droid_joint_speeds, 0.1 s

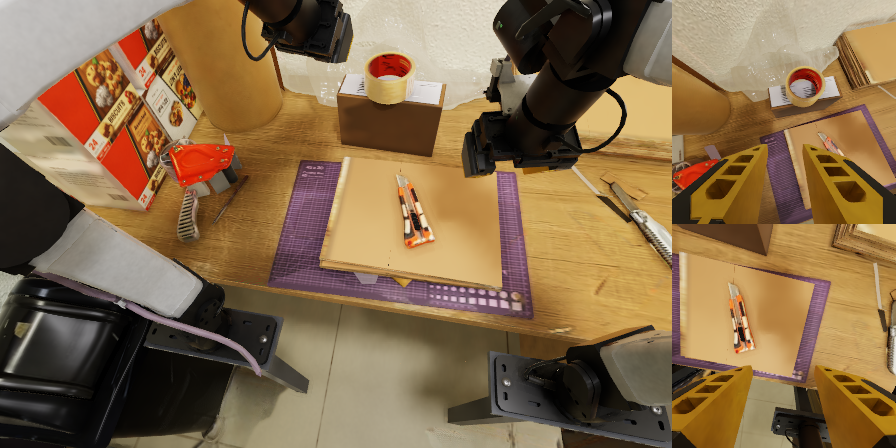R joints 27 81 69 -65 4 15, 257 -141 191, 21 5 -98, 19 -98 -1, 62. L joints -23 85 84 -51 -5 -6, 366 122 294, 61 -16 -78, -26 -96 -1, 34. Camera -88 -7 581, 49 17 -85, 18 -98 -9

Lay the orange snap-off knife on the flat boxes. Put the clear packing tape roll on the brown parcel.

[0.02, 0.02, -0.01, 0.01, -0.02, -0.02, 0.34, -0.01, 0.05, 0.05, -0.01, 0.02, 0.00, 0.64]
